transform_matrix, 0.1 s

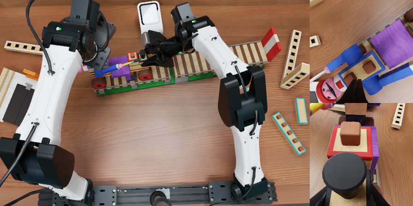R 422 50 147, -14 85 -50, 99 16 0, 31. L 393 191 236, 35 2 -94, -43 -88 -18, 0. Camera 22 33 910, 31 -2 -95, -3 -100 1
right matrix: -0.076 0.987 -0.139 0.422 0.499 0.158 0.852 0.050 0.863 -0.004 -0.505 0.147; gripper: 0.031
left matrix: 0.830 -0.433 0.352 0.393 -0.468 -0.884 0.017 0.191 0.304 -0.179 -0.936 0.236; gripper: 0.000

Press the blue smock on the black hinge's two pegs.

right matrix: -0.075 0.988 -0.138 0.422 0.500 0.157 0.851 0.050 0.863 -0.005 -0.506 0.147; gripper: 0.025
left matrix: 0.834 -0.434 0.340 0.394 -0.466 -0.885 0.015 0.191 0.294 -0.171 -0.940 0.230
